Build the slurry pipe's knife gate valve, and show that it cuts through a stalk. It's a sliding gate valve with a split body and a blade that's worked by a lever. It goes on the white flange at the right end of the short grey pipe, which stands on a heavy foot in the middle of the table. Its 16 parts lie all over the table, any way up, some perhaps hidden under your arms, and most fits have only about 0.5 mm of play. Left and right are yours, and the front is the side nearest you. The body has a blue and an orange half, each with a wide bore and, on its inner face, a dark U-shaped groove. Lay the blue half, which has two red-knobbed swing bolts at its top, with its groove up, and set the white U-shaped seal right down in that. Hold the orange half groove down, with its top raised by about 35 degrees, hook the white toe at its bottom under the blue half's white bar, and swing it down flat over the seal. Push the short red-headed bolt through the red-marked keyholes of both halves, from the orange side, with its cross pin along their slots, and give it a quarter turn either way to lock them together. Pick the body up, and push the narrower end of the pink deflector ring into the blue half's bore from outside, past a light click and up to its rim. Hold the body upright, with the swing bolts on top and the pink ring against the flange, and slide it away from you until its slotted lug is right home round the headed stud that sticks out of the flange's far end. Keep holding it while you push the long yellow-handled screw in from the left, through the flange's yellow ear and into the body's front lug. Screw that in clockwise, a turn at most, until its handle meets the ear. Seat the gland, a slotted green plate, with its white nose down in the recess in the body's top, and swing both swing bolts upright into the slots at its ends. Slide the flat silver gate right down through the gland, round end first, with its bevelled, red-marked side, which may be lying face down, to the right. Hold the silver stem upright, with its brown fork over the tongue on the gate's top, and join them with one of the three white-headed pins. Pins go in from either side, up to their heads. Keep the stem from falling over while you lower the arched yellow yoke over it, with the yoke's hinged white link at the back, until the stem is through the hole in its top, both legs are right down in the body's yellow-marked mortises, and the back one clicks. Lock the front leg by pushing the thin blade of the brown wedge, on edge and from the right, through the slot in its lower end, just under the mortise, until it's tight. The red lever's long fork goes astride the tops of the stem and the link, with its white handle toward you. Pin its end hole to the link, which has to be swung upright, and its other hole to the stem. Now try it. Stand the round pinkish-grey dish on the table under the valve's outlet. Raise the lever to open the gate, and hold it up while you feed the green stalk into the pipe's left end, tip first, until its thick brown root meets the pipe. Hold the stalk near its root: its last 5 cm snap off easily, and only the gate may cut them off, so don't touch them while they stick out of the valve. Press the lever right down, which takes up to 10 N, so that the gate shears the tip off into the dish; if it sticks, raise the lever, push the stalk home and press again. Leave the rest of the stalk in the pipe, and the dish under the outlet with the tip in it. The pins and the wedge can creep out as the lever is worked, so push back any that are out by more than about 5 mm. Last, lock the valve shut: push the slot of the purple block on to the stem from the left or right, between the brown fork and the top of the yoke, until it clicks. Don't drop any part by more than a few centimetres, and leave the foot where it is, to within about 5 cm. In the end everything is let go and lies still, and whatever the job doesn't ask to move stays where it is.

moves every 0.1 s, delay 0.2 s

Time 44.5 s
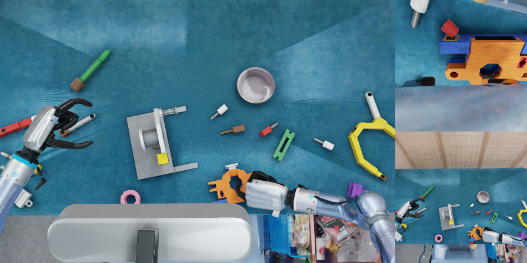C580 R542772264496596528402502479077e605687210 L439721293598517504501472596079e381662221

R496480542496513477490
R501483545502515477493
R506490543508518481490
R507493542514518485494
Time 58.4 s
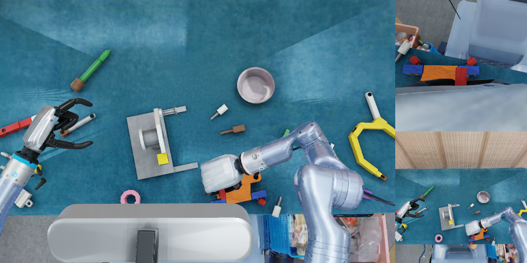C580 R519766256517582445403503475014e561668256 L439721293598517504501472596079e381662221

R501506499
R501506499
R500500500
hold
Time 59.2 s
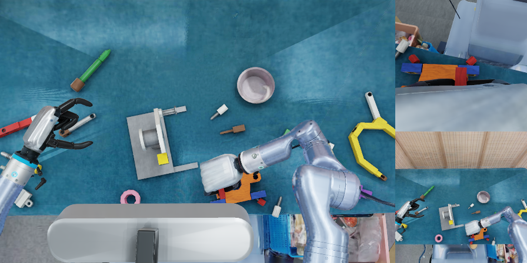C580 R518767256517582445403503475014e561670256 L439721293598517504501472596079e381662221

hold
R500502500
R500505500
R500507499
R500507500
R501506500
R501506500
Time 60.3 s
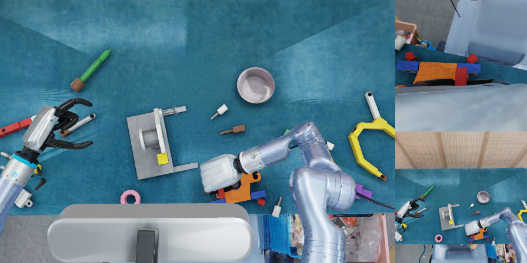C580 R518771256517582445403503475014e561675256 L439721293598517504501472596079e381662221

R501507500
R501507500
R500505499
R500504499
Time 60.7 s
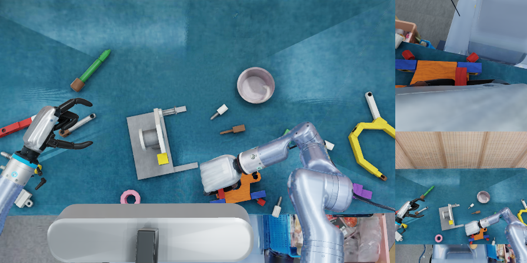C580 R518773256517582445403502475014e560677255 L439721293598517504501472596079e381662221

R500504500
R500504500
R501502499
R500500500
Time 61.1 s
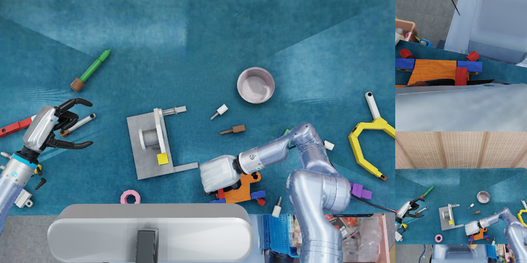C580 R518775256517582445403502475014e560679255 L439721293598517504501472596079e381662221

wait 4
R501500500500508500492
R501501500500515500492
R502501499499519500492
R502500499499519500492
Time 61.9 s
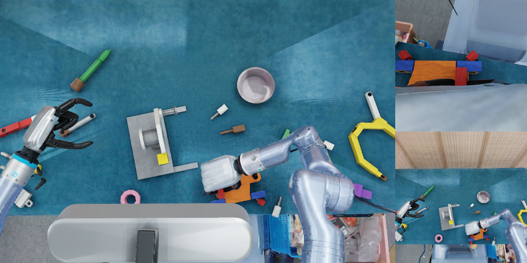C580 R518775256513582444402502481014e562677255 L439721293598517504501472596079e381662221

R502500499500519500492
R502501499500519499492
R502501499499520499492
R502500498499520500492
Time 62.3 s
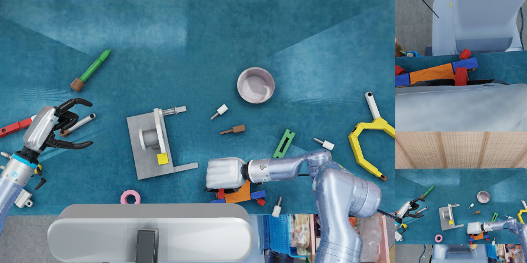C580 R519775256497582443400502507014e571672253 L439721293598517504501472596079e381662221

R502500498499519500492
R502500498499519500492
R502500498499519500492
R502500498498520500492
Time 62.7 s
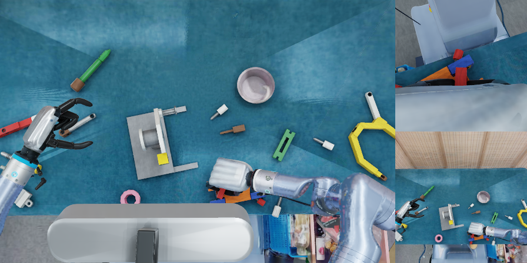C580 R519775256482582446406502534014e581670248 L439721293598517504501472596079e381662221

R501500497498519500492
R501500497498519500492
R501500497498520501492
R500500496498520501492
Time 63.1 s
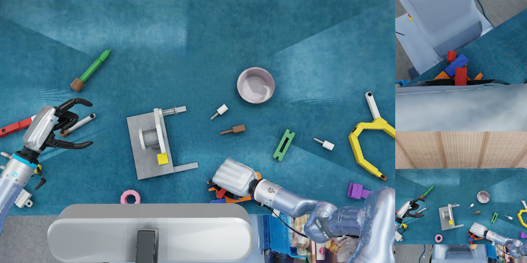C580 R520775256469582453418502557014e591673241 L439721293598517504501472596079e381662221

R499500496499519501492
R499500496499519501492
R499500496498520501492
R499500496498520502492
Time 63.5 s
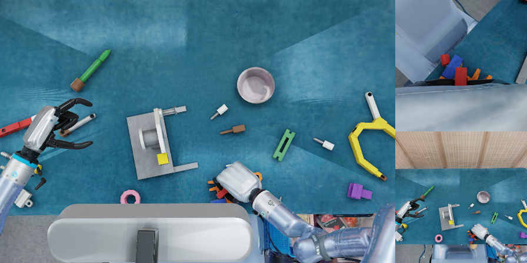C580 R520775255458583463436502577014e596680233 L439721293598517504501472596079e381662221

R499500496499519502492
R498500497499519501492
R498500497499519501492
R498500497499519501492
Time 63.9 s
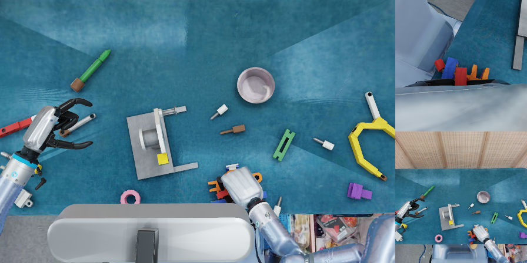C580 R521775255449582475459502591014e596690227 L439721293598517504501472596079e381662221

R498500498499512501492
R498500499499504501492
hold
hold
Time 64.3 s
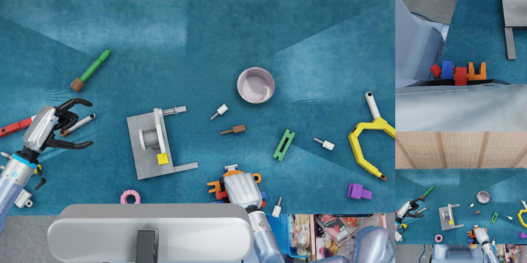C580 R520775254444582485478503597014e593700222 L439721293598517504501472596079e381662221

R500500500500500500531
R500500500500500500531
R500500500500500500519
R500500500500501500505
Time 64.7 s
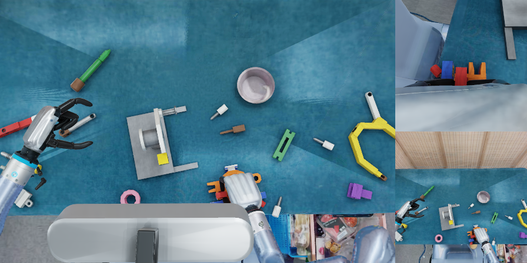C580 R520775254444582485478503597024e593700222 L439721293598517504501472596080e381662221

hold
hold
hold
hold
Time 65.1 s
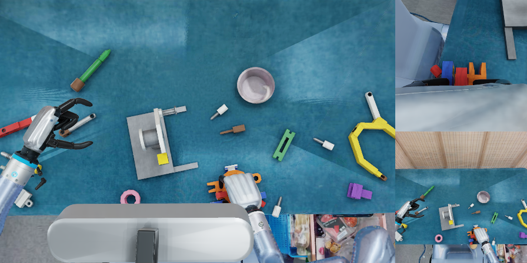C580 R520775254444581485478503598034e593700221 L439721293598517504501472596080e381662221

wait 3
R505493501 L501507494499499503500
R510486503 L502515489498499505500
R513483504 L504533475495497510500
R513482504 L505547464494496515500
R513487500502500497510 L508553457492496515500
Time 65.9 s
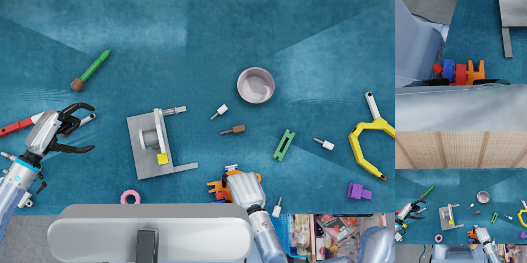C580 R523771254444581485479503598034e595697221 L440725290597524505502473596080e380663220

R514493497503500494510 L507551458493496515500
R519506492503501489513 L508551458492497515500
R524514491504501486510 L508552459491498515500
R518515493502501491513 L509551459491498515500
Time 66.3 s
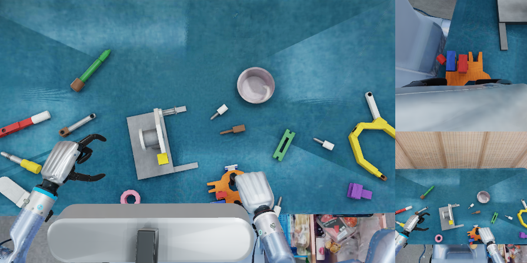C580 R528767254450586488479501598042e598694221 L442746274587548506504481598080e379670214

R510512496501501495510 L509551458491498515500
R504506499501500498507 L508544463492498512500
R501503499 L508538469493499509500
L505525479495500506500
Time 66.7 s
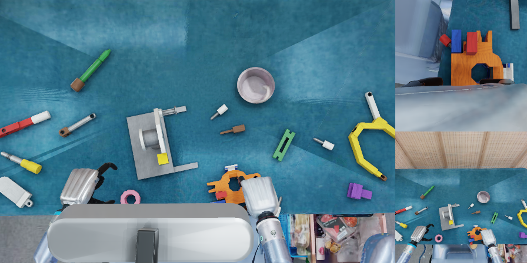C580 R534772252459591492480500598053e597698218 L445767258573568500506493600080e380682209

L503516486497500504500
L500507495
L501503498
hold
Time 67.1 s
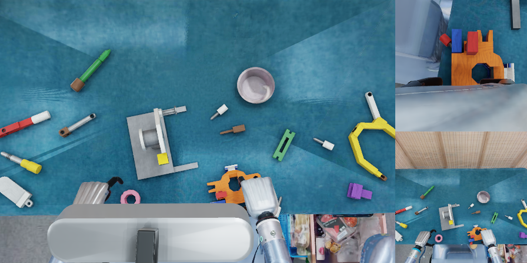C580 R534772252460591492480500598054e597698218 L447776250567574496506499600080e382690206

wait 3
R498505500
R496511499
R494512499
R494510499
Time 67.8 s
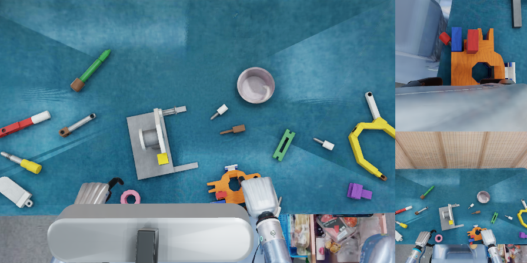C580 R534774252460591492480500598054e596699218 L447776250567574496506500600080e383690206

R495508499500501500500
R497505500
R498505500
R498505501
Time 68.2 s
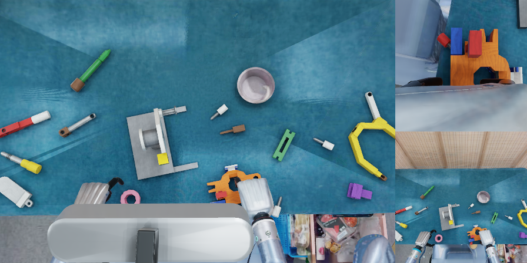C580 R532777252460591492480500598054e594702217 L447776250567574496506500600080e383690206

R496506500
R496506500
R497504500500500500460
R499502500500500500460
